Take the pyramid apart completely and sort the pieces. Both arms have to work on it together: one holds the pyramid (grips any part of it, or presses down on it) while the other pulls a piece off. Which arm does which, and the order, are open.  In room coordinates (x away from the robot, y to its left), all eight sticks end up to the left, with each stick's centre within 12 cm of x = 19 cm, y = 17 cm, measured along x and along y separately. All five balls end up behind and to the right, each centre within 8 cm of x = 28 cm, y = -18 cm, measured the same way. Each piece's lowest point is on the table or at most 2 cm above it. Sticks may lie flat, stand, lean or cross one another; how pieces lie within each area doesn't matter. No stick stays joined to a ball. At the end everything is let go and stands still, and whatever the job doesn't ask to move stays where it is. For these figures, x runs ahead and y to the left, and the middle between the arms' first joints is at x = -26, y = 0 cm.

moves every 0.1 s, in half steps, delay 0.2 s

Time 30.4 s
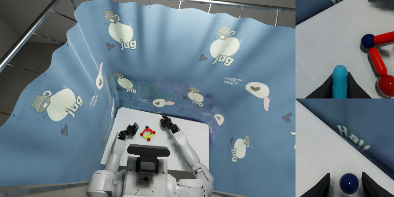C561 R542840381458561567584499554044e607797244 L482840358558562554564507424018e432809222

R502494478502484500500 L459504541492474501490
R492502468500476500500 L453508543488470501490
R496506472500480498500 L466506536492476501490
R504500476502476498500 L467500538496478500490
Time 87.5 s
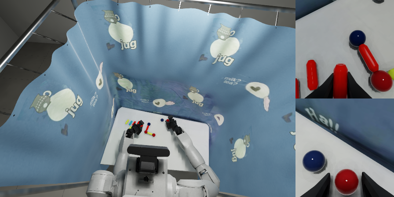C561 R558846380468562572591499541044e614793241 L490841360546570554572505431018e452810224

R497490490 L479506479497476492490e518490465
R499470480 L491502487498488496490
R496454472 L494500494500492498490
R485458453504498502500 L504496500
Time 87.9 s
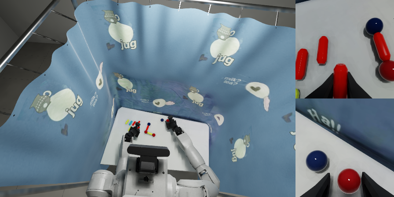C561 R557844379468561572591500541044e614793240 L483843356537571560585501448018e459808215

R470470440506496502500 L512494499e484502499
R468488444504496504500 L512494499e476502500
R462498441502494504500 L510496497
R462496441504496504500 L496498502
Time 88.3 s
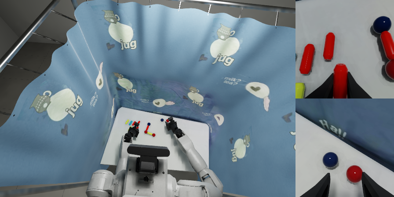C561 R554835373467558575591499541044e617791234 L482843356535571562587500450018e459808214

R455492433506496504500
R468496450504496504500 L506498500
R468508448504496504500 L506498500e478502502
R466510444506496504500 Le476502502
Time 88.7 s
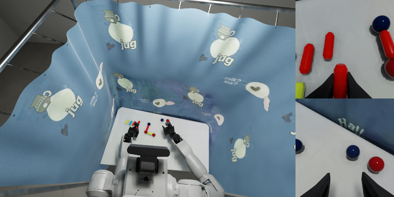C561 R546834362463554576590500543044e617791226 L481843356535571561587501450018e457808214

R457510435508496503500
R466512448 L492502501
R466520448502496504500
R464520446506496504500
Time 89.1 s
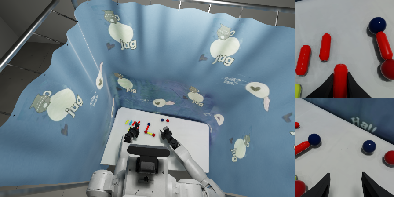C561 R540835352461549578589499545044e617790218 L482843356536570561587500450018e455808214

R462522445508496503500
R471522452 Le482502503
R471522456500498504500 Le482502503
R476516468502498504500
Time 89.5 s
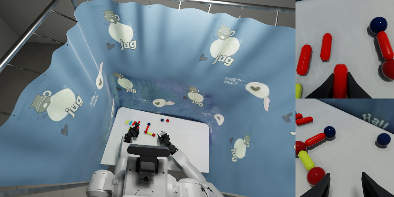C561 R534838343458545579588498547044e616790213 L483843356535570562587500450018e455808214

R482514475504498504500
R484514477
R486514479
R487510481500500502500
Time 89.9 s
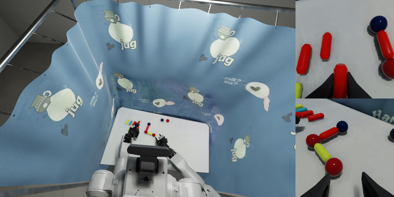C561 R529841338456542579587499549044e615790209 L482843356535571561587500450018e452808214

R489508485
R493506490
R491508489500498502500
R491508487
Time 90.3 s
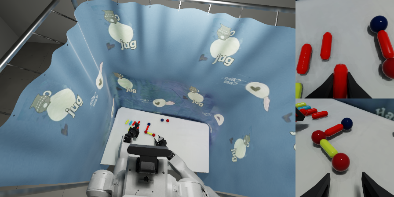C561 R528842335456542579587499549044e614790207 L482843356535571561587500450018e452808214

R491508487
R493508488 Le488502503
R496504494 Le488502503
hold
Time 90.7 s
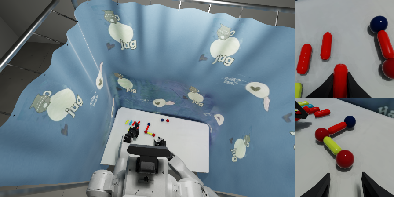C561 R526843333455541579587500549044e614790207 L482843356535571561587500450018e452808214

hold
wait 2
R498500506502490500500 L498506502
R499496516502478500500 L500512500
R492506535500478498500 L500526500
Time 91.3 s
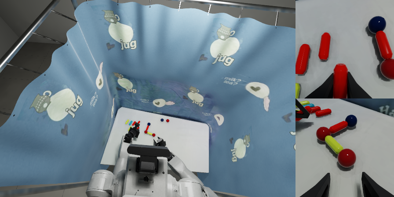C561 R526844332454541579587500550044e614790207 L483843356536571561587500450018e451808214

R492508559502484498500 L500536500
R486508557504492498500 L500530498
R477506544 L500516498
R481504521 L500506500500500500514
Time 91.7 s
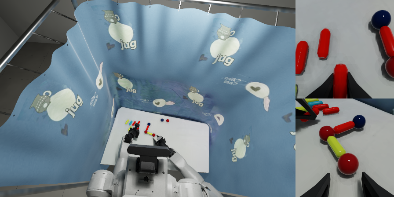C561 R524846338445541572579499561044e615791214 L482848356535571561586501450018e451808214

R488506505 L500504502500500500514e488502503
L500502502500500500511e488502503
hold
R502500500500500500482 L500498498
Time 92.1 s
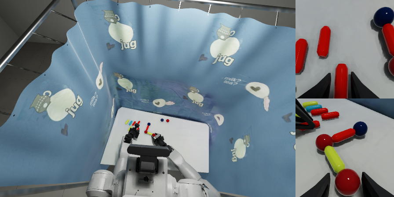C561 R520847342444540572579500562044e612794218 L482849356535571562587500450029e451808214

R502502500500500500482 L500492496
R502500500500500500490 L499472492
R502500502500500500494 L499456490500502498500
R500494502494500496494 L514454493502508496506
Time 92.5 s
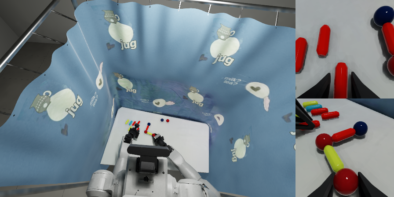C561 R520847342444540572579500562033e612794218 L482848356535571561587500450030e450808214

R498488502489500493494 L522468492500512498506
R501476508481492485504 L534476496498516496500
R503462518477484480500 L538478499498518496500
R508454530481474479500 L539480507500518496500
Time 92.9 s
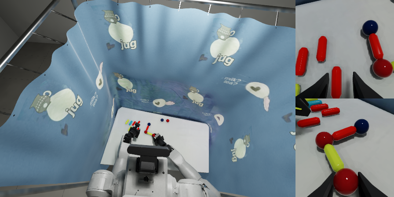C561 R520847341445547569578500563033e613793220 L485840354540570559584498445035e447808215

R515452541489470483500 L537484507500518496500
R519464545495464488500 L540492505500518494500e498506528
R521478545499462492500 L540500503498520494500e504506528
R521490543502460496500 L544504503498520496500
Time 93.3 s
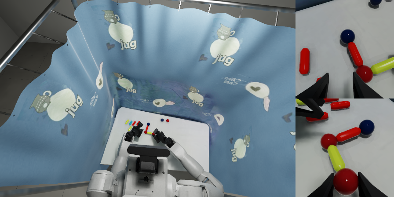C561 R520841344440563549564502576033e619790232 L493837354550569552576495435035e443809220

R521490545504460498500 L548498505498520494500
R519490549506462500500 L549494507500520494500
R515490549506464500500 L539498507498520496500
R509490535504478500500 L521500507500512498500
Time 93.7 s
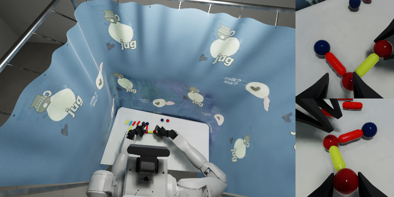C561 R523840349429565529539502592033e624784247 L503837353559568543566490425035e443810225

R504490534504478500500 L519498507500510498500e513502519
R496492524502472500500 L526500502498512498500e519502517
R498498524500476500500 L528500502498510498500
R496488532504480502500 L524498500498508496500
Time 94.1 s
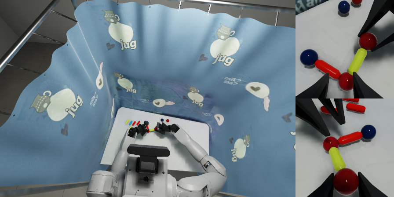C561 R525840354425565515520501598033e625782257 L507837354564568536558489419035e442811231

R494490526504480502500 L510496505
R494490526502482500500 L506496506500502498500
R493492521502482500500 L508496503500504498500e516500503
R491492521502482502500 L508498501e520500501
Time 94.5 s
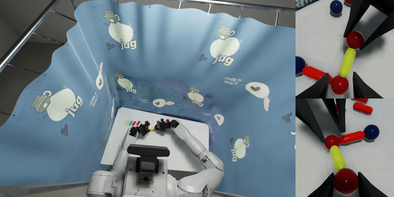C561 R525840358424565503505501600033e622781266 L511837354566568532554487417035e444811232

R491492521502482502500 L506500504
R493494517502488502500 L504498502
R493492511 L502500500
R496496504
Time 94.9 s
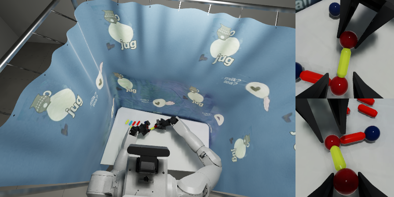C561 R525839361424565494493501600033e619780272 L511837354567567531553486416035e446811233

R496498500
R496498502 Le510500495
R496498500 Le512500497
R496498500
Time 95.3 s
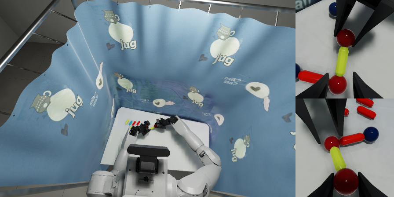C561 R524839362424564494492501600033e619780273 L512837354567567531553486416035e446811233

hold
hold
hold
hold
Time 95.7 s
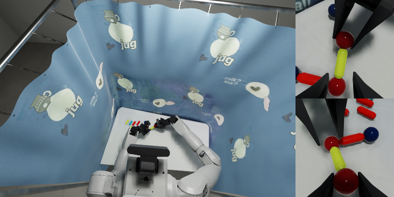C561 R524839362424564493492500600033e619780273 L512837354568567531553486416035e447811233

hold
L502506502508506503500
L506508504515514507500
L519524509515516509500
L525538518513512507500
L526534522506504504500
L525526516
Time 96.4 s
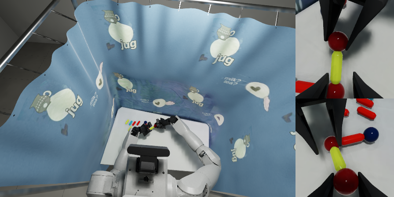C561 R524839362424564493492500600033e619780273 L515840354568567531546495411035e446811234

L521510509
L512500505
L502496504502500500474
L500496504502500502474
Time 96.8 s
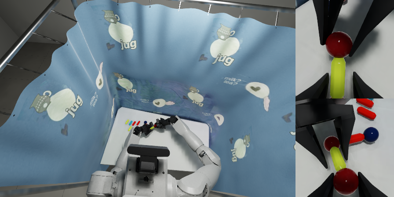C561 R524839362424564493492500600033e619780273 L519845356568567530545496411035e447811237

L500498500500500500486
L500500500500500500492
L502500500500500500492
L500500500500500500492
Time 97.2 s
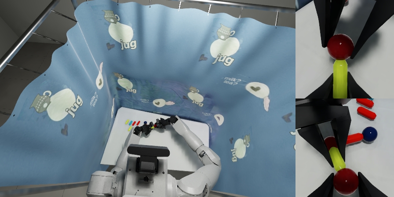C561 R524839361424564493492500600033e619780273 L519845357567567531545497411018e448811237

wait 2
R506496504
R515494507
R529488514 L502500498510502505490
R541484519500502498500 L502500496519504511490
R544486521500512498500 L502502494527504514490
R542494521502520498500 L497504492529504518490
R535504518502532498500 L493518484515502515490
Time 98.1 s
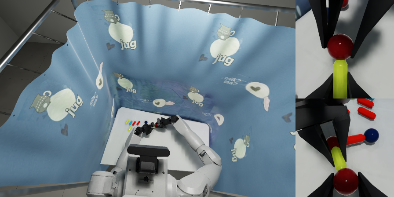C561 R526837362423563492491501600033e620779273 L521843359565566537543508410018e447811236

R533508516500540498500 L493522482505502508490
R520514493496538500500 L502524494
R511520485496538502500 L506526500
R509522483496540502500 L508526499
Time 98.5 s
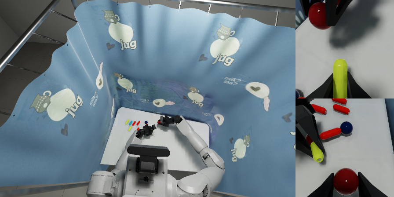C561 R533834370424564513515498599033e623779268 L520845357561566544541521411018e445811233

R511520485496540500500 L506526498
R513516487496538500500 L508524495
R515514491498540502500 L510520495
R511514491498540502500 L506510494
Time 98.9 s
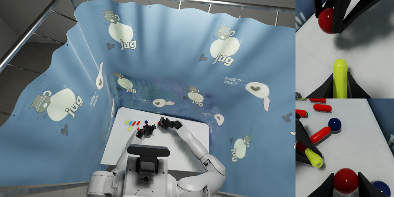C561 R534837369430563533542499591033e624782257 L521846359561565546541523412018e446811234

R507520485496538502500 L501500492
R501518488498538502500 L495472490
R499516488498538502500 L491446493498498500490
R499516486496536504500 L470438498498494498490
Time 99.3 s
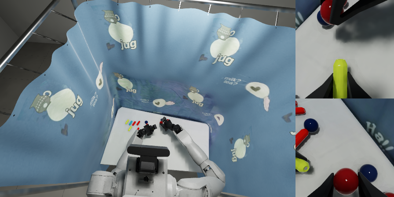C561 R539838371443562553567497574033e622786247 L522846359561566544541521411018e446811235

R501514490498534504500 L448448498496490498490
R499512492498524502500 L448474498496490500490
R495512488498518502500 L443486494496490500490
R497508492498516502500 L441488490494488498490
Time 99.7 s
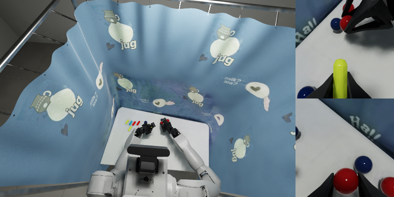C561 R541840371457562566583498555033e615793239 L516834359559566546545520413018e444811234

R504504498500518502500 L429486489492486497490
R500506494498510502500 L447488494494490498490
R497512492498506502500 L449494494494490498490
R500514494498506500500 L441496494494488496490
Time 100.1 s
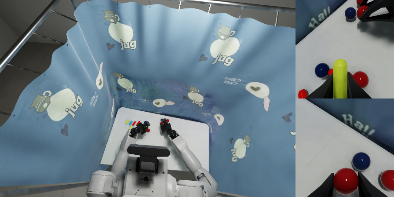C561 R541840370465561571589498546033e610796236 L504831359556567549553516417018e441811230

R502516498498508500500 L425498493494484496490e506496468
R500514496 L445502494496488498490e514498473
R500516496 L455510491494490496490
R502518496 L453514489494490494490
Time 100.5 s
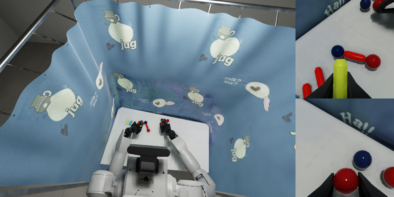C561 R541842370467561572591499542033e607798234 L490830359552569551560513421018e439810227

R504522498 L429518495494484496490
R502516498 L444516496496488500490e513498479
R500510498 L453520493494490498490e517498483
R498504496 L449524494494488494490
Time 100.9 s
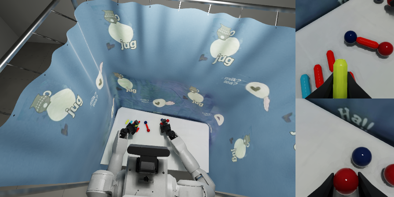C561 R542845370468562572591499541033e607798234 L479832359549569553567509427018e440810223

R498504496 L439528494494486494490
R500504498 L449526494496488498490
R500504498500500500514 L453528491496490496490
R500504498500500500513 L447530494496488494490
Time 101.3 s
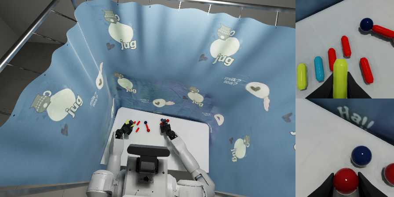C561 R542845370468562572591500541033e606798234 L468835359545570556574506432018e442810221

R500504496500500500509 L433534495494486496490
R500504496 L458528495494490498490
R500504498 L475520494496494498490
L478518496498494496490
